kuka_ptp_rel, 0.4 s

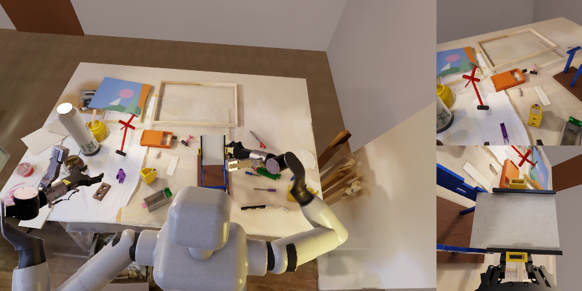R joints 42 53 -30 -122 2 18 55, 445 -68 202, 51 71 -49, 62 9 78, 28. L joints 80 42 -111 -122 -64 52 -58, 261 441 267, 76 -29 -58, -37 -93 -3, 71. Camera -195 -36 1152, 57 1 -82, 6 -100 3

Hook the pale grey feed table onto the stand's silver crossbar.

R: PTP_REL {A1 5.66, A2 -3.41, A3 -2.21, A4 5.22, A5 1.92, A6 3.35, A7 6.64}
R: GRIP(16.0)
